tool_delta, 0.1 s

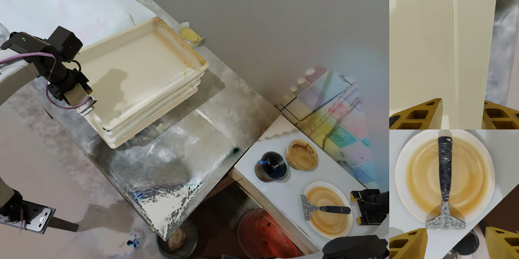R 727 694 109, 25 97 0, 0 0 -100, 52. L -221 677 424, 22 96 15, -69 26 -67, 25. Camera 884, 19 87 45, 98 -22 0

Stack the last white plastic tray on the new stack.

R500500500500500500501 L497499501500501500538
